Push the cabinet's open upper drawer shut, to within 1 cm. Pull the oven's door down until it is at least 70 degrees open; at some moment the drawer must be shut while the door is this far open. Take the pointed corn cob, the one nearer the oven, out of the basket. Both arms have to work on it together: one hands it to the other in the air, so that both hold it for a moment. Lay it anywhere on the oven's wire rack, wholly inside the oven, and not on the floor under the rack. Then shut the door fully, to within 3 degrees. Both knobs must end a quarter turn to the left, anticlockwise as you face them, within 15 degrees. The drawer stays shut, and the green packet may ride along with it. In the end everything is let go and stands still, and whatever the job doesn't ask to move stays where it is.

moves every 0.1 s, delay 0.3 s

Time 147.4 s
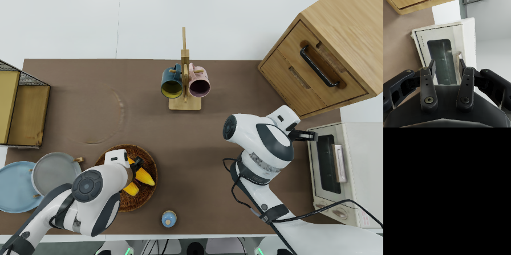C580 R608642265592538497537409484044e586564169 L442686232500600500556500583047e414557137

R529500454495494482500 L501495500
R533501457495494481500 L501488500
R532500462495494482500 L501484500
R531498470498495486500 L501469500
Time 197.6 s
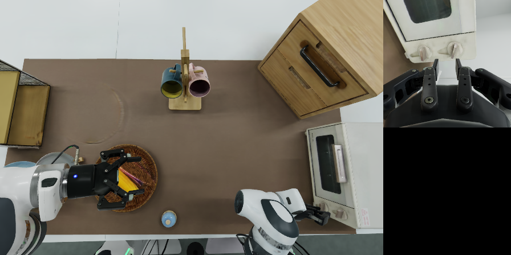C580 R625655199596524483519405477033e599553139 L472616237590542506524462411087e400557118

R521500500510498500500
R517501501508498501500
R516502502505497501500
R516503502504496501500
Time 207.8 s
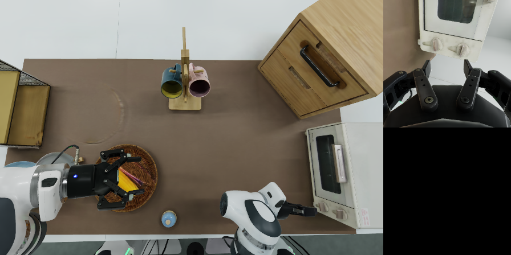C580 R612658201596526487528405511060e593554143 L472616237590542506524462411087e400557118

hold
hold
hold
hold
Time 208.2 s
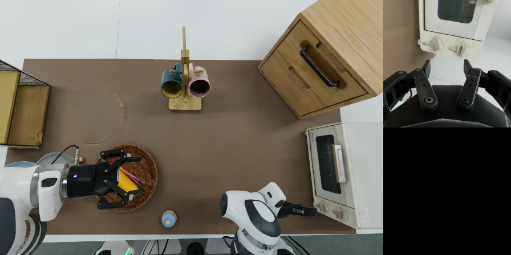C580 R612658201596526487528405512060e593554143 L472616237590542506524462411087e400557118

hold
hold
hold
hold
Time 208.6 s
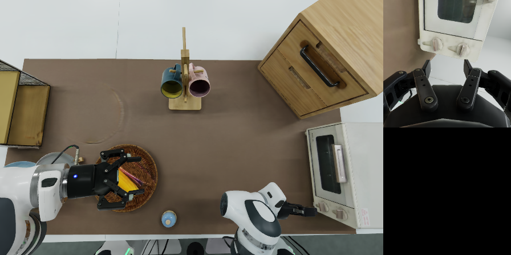C580 R612658201596526487527405512060e593554143 L472616237590542506524462411087e400557118

done
